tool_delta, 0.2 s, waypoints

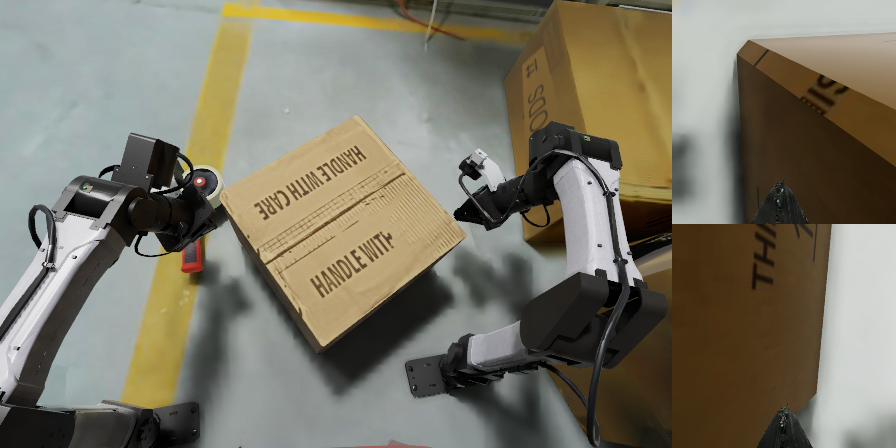R 294 640 300, -51 86 5, 70 38 61, 0. L -179 642 267, 32 91 27, 73 -42 54, 0. Camera 822, 7 92 39, 100 -8 0

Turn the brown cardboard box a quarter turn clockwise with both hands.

R497478507504498503500 L500523507497500501500
